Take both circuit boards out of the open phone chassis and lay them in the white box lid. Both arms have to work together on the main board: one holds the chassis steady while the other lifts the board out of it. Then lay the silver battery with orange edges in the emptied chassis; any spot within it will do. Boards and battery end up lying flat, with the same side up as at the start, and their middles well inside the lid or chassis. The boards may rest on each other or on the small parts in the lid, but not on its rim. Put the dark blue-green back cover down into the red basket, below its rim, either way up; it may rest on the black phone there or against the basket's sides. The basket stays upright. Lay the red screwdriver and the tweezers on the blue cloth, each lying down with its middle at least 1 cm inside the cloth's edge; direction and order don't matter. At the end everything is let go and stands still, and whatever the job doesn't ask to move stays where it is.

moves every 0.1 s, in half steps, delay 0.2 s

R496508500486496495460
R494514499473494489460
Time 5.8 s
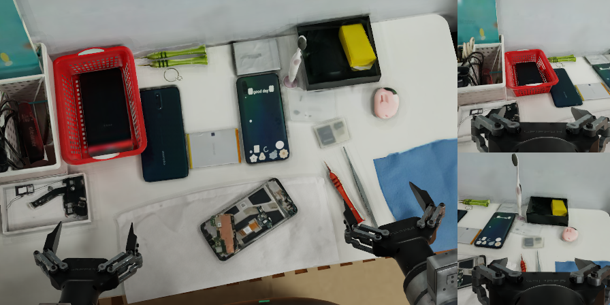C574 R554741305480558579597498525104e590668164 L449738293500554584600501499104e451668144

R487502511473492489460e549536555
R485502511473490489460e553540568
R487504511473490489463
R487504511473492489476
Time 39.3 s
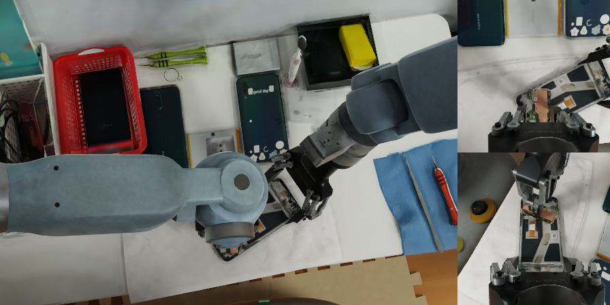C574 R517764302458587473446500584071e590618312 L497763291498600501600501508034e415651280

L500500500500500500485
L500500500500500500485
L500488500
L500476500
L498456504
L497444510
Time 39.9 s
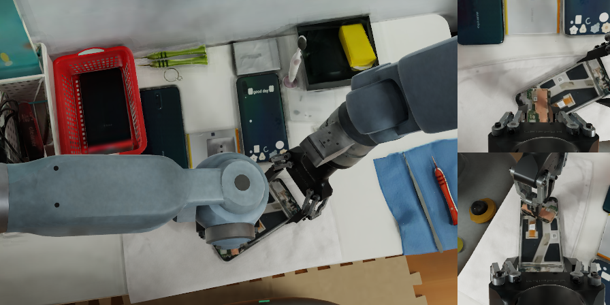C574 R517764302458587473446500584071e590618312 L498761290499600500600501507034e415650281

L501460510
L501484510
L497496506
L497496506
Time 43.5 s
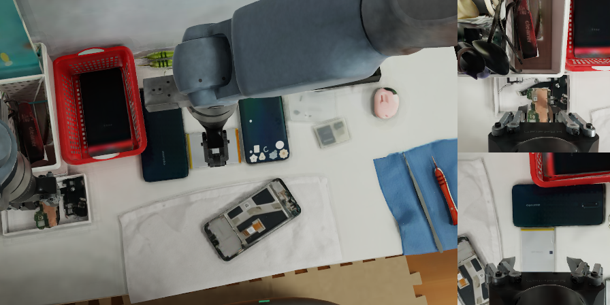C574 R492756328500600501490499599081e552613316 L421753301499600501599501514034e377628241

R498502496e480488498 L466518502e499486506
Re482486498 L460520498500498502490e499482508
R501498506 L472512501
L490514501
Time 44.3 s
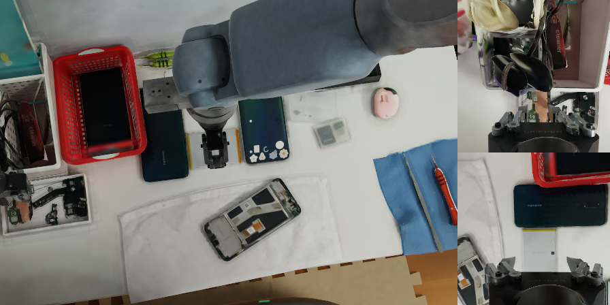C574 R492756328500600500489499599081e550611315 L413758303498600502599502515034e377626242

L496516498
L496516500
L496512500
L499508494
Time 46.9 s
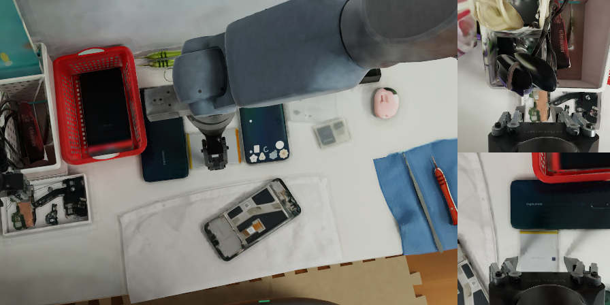C574 R492764328500600501487499599073e548618315 L412756302498600501599502516041e377619245

R502500496 L504480498e503470508
L502484500
L504486498
L502486496
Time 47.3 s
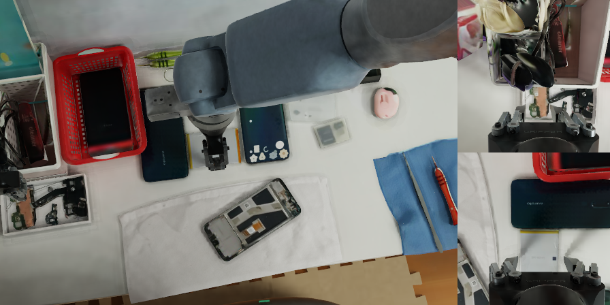C574 R492764328500600500487500599073e548618315 L412752302498600501599502516041e377615245

L502484496
L502490496e505474511
L502496496e507478513
hold
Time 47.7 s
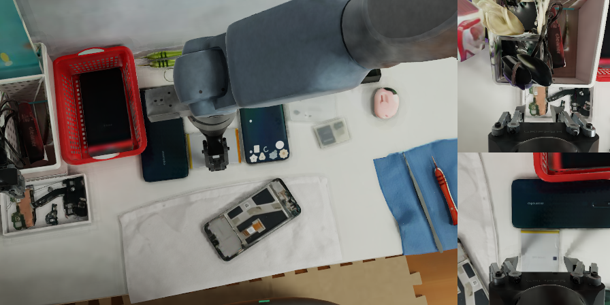C574 R492764328500600500487500599073e548618315 L412749302498600501599502516041e377614244

hold
hold
hold
hold
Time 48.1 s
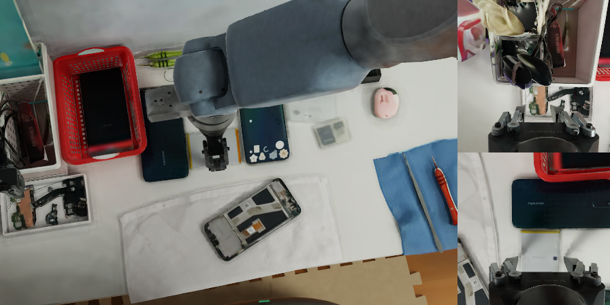C574 R492764328500600500487500599073e548618315 L412749302498600501599502516041e377612245

hold
hold
R500500500500500500472 L500500500500500498540
R500500500500500500472 L500500500500500498540
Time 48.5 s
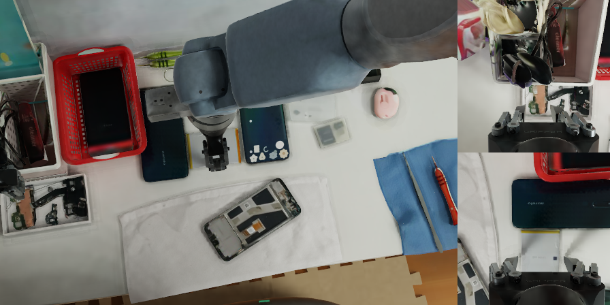C574 R492764328500600500487500599073e548618315 L412749302498600501599502516041e377612245

R500500500500500500481 L496500500500500500538
R500500500500500500485 L498500500500500502519
R500500500500500500485 L498500500500500500508
R500500500500500500485
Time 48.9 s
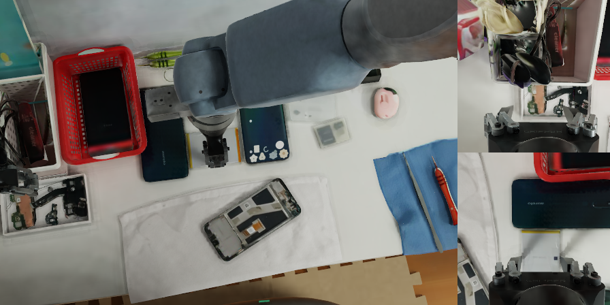C574 R492764328500600500487500599061e548618315 L412749302498600501599502516087e377612245

hold
hold
hold
R502482496
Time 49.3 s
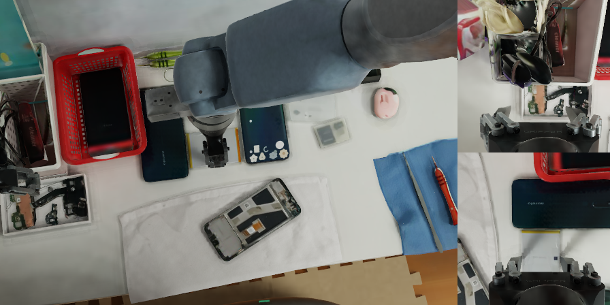C574 R492764328500600500487500599061e549617315 L412749302499600501599501516089e377612245

R505462492500496500490
R510460479502488500490
R520468460500480500490 Le508482519
R530486443498476500490 L527502507502500500500e515484532
R534496443500478500490 L551504513506502503500
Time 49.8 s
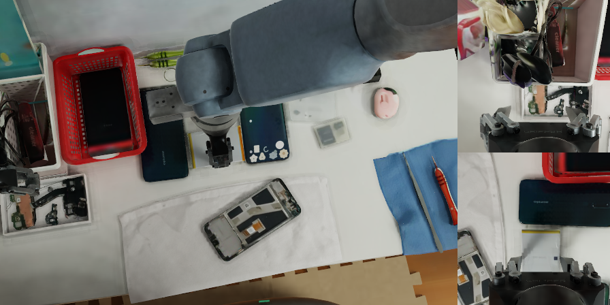C574 R495757323500600501479499598061e551612315 L413749302499600501599500516089e378611247

R536500441500478500490 L571506509506502501500
R534500441498476500490 L572508503504502500500
R534500445498476500490e522496502 L572508505504504500500
R534500445500478500490e526498503 L572508505504502498500
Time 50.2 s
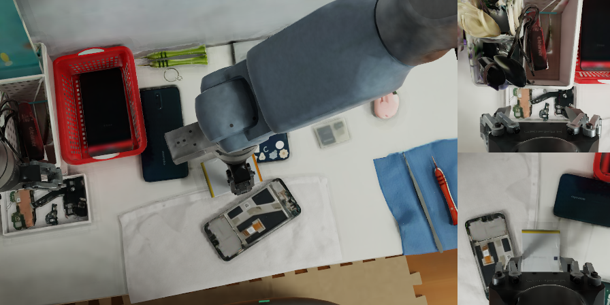C574 R502757312500600501463499593061e554608316 L423749305497600506599502516089e381611253

R532502441498480500490 L572508505506502499500
R533504437498478500490 L570508507506502501500
R524520458500484500490 L572508505504502500500
R517536470498492500490 L570508507504502500500e523528532
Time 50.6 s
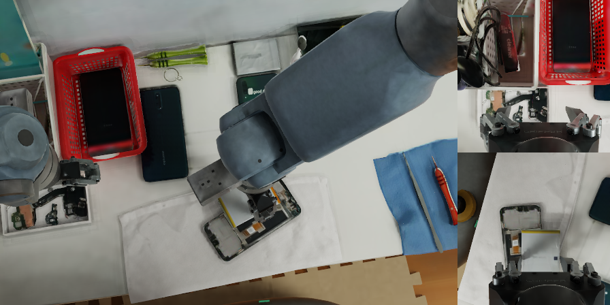C574 R508757302500600501449499586061e557608316 L437751308497599510599502515089e385614261

R508526485e510530503 L568508505506502501500e521534528
R502510498e514516501 L572508505506502499500
L574508506504502498500
L570508507504502500500
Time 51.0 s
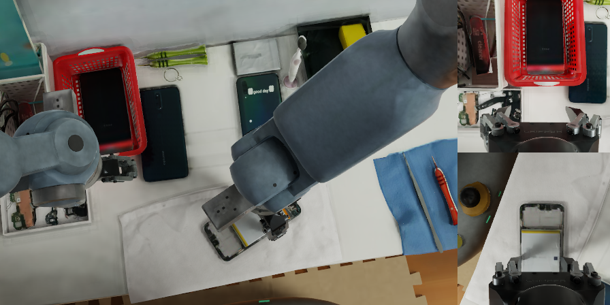C574 R511762298500600500446500584061e557611316 L450751311496599515599502514089e390618268

L540506500
L534506501502502500500e513522511
L536506504504500500500e515526512
L544508503
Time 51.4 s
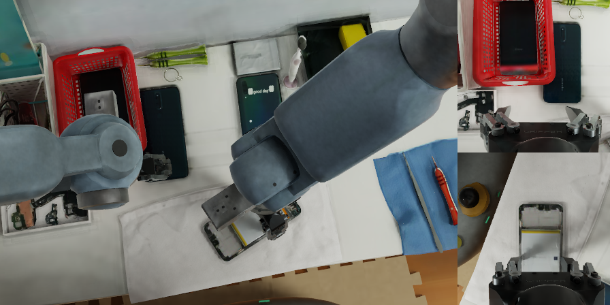C574 R510762298500600500446500584061e558611316 L460752312495598518599502513089e396622274

L526506499
L520504500502500500500
L518504502
L522504500
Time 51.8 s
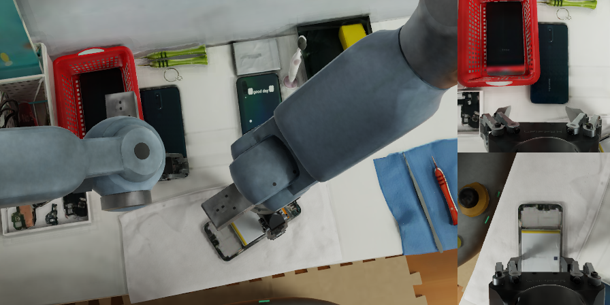C574 R510762298500600500446500584061e558611316 L466753313496598520599501513089e399626276

L516504500
L516504500502500500500
L514506499
L516504498e508514505
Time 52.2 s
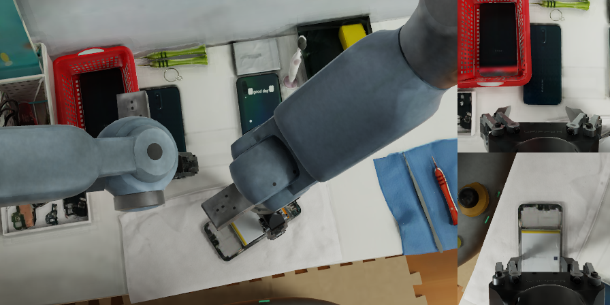C574 R510762298500600500446500584061e558611316 L470753314496598521599501513089e401627278

L512504499e506514503
L508504499
L502504496
L500504496
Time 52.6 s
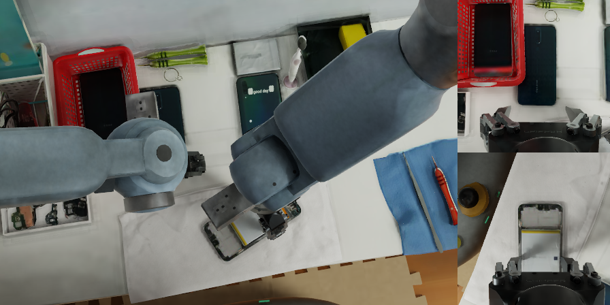C574 R510762298500600500446500584061e558611316 L472753315496598521599501513089e402629278

L500504496
L500502496
L500502496
L500502496
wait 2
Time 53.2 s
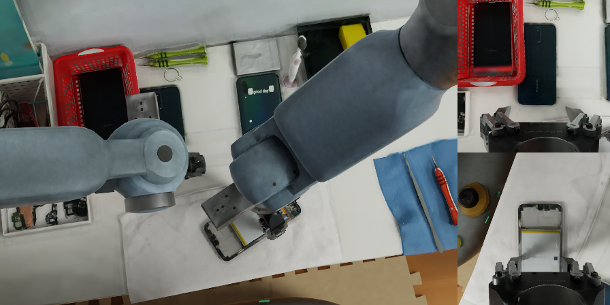C574 R510762298500600500446500584061e558611316 L472754314496598521599501513089e402629279

hold
R500500500500500500515 L499520506
R500500500500500500515 L499540512
R500500500500500500512 L493550509
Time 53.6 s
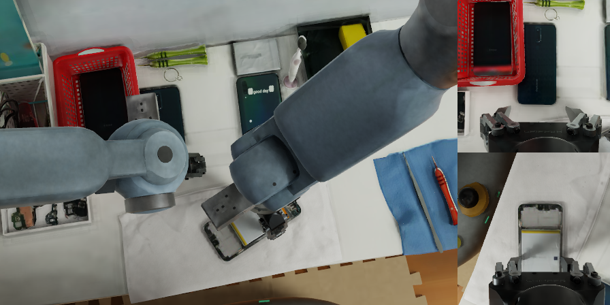C574 R510762298500600500446500584062e558611316 L473754315497598521599501513089e403630279

L493548507
R504478500 L496536504
R508456501 L496526502e503524494
R522448502 L498514500e499516494
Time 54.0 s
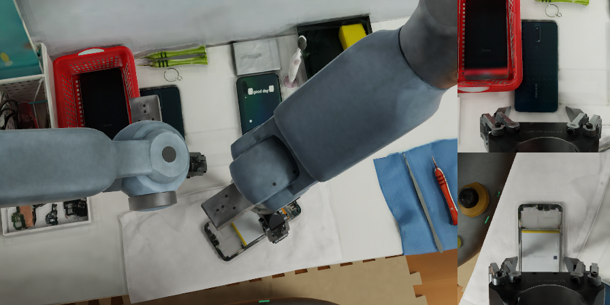C574 R511761298500600500446500584074e559609316 L472763317496598521599501513089e405634280

R532454501 L496506498
R524474498
R524482498
R530484499
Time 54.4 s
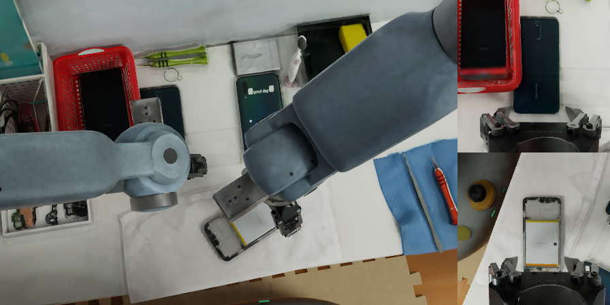C574 R515752299500600501446499584074e564602315 L472764317496598521599501513089e405636280

R534484501
R518490498
R514492497
R514490499
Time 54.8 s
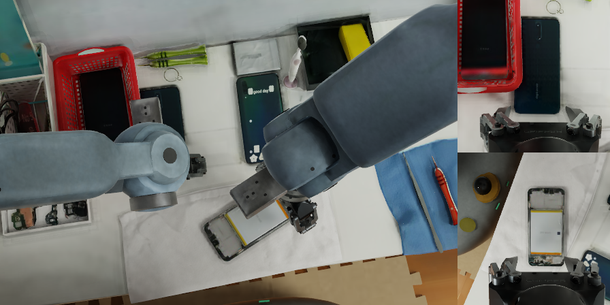C574 R520750300500600501446499584074e567598314 L472764317496598521599501513089e405636279

R518490500e500480496
R516492498e496480496
R514492499
R514492499
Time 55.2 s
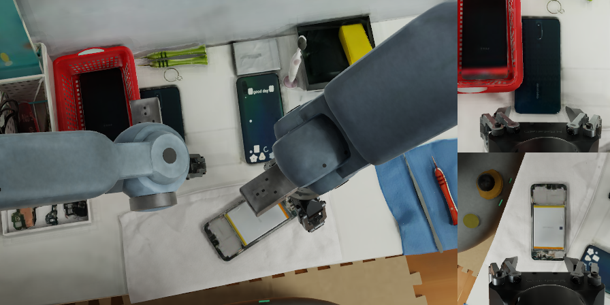C574 R523748300500600501446499584074e569595314 L472764317496598521599501513089e405636279

R512494499
R508496497
R502498496
hold
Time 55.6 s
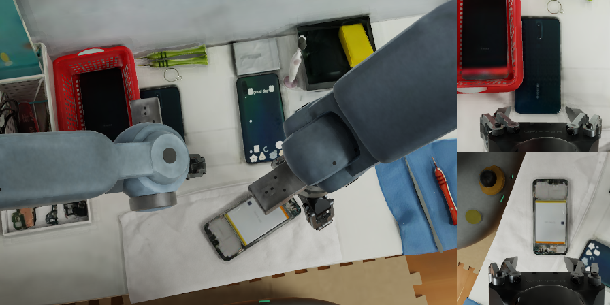C574 R525747300500600501446499584074e569593313 L472764317496598521599501513089e405636279

hold
hold
L500500500502502500469
L500500500502502500469
L502500496500500500478
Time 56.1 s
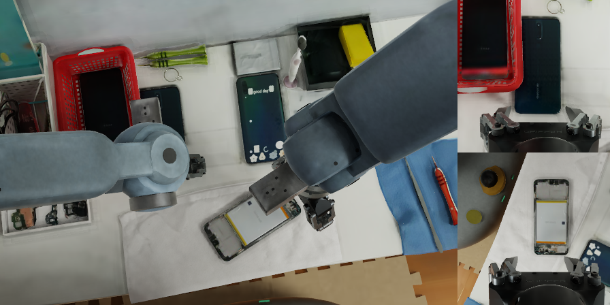C574 R525747300500600500446500584074e569593313 L472764317496598522599501513080e405636279

L502500498500500500485
L502500498500500500484
L502500498500500500484
L510480501
L516460504
L533440513
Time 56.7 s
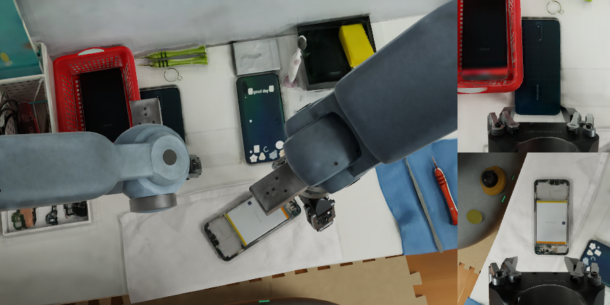C574 R525747300500600500446500584074e569593313 L472764316495598520599502513074e405635280

L541434516500498498490
L522428516
L494422519500498498490e470478481
L460448520e455490465
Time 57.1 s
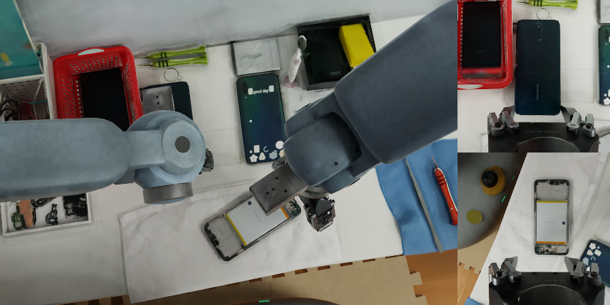C574 R525747300500600500446500584074e569593313 L478752317496598520599501514074e404631280

L447476525500498498490
L435492524500496500490
L433494529
L429496527500496502490e466500462
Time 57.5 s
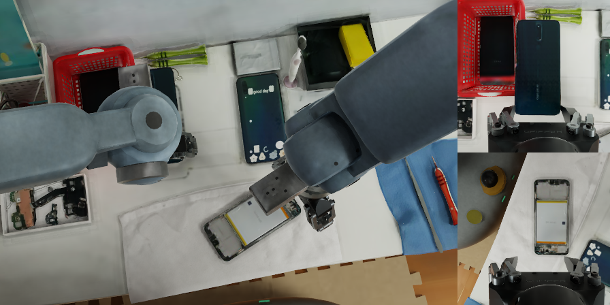C574 R525747300500600500446500584074e569593313 L468745320496598518599501515074e397628274

L429496525e466502460
L433504525500496500490
L435512522498496498490
L458508516
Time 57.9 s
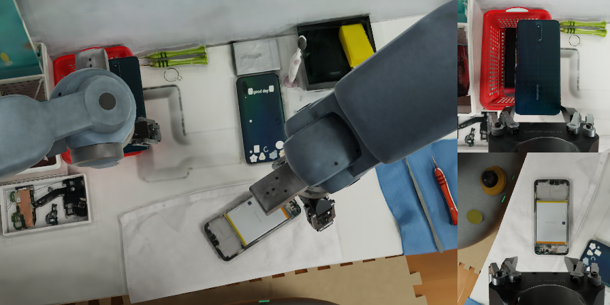C574 R525747300500600500446500584074e569593313 L454745324496598518599501516074e391627268

L477522510
L491536505
L488540501
L490526503
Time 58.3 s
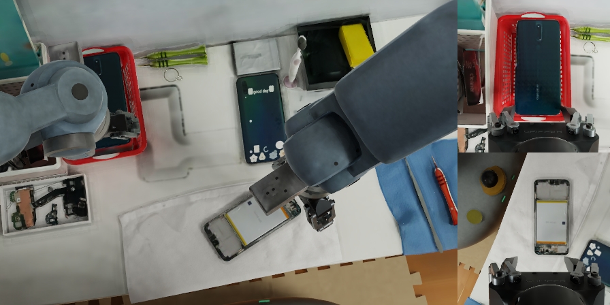C574 R525747300500600500446500584074e569593313 L449750326496598517598501517074e390628266

L495520506500498500490
L498520504
L498518504e504520498
L498516504e502520498
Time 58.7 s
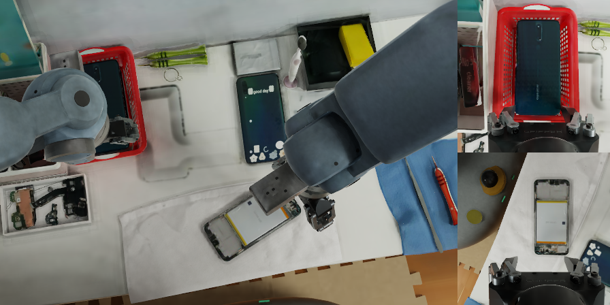C574 R525747300500600500446500584074e569593313 L448755326496599516598501518074e391631266

L498514504
L498514504
L500514504
L500508504
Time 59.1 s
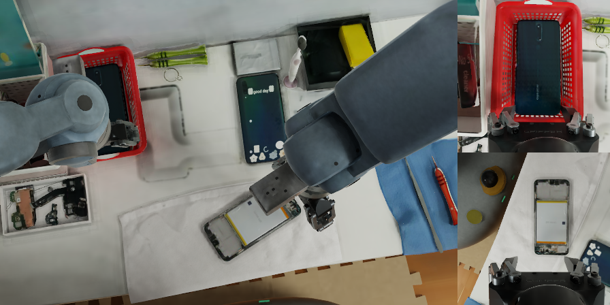C574 R525747300500600500446500584074e569593313 L448758326496599516598501518074e391633266

L498504502
hold
hold
hold
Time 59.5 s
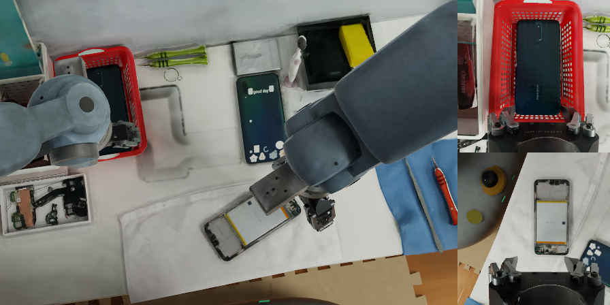C574 R525747300500600500446500584074e569593313 L448759326496599516598501518074e392634267

hold
L498500502500498502514
L500500502500498502509
L500500502500500500507
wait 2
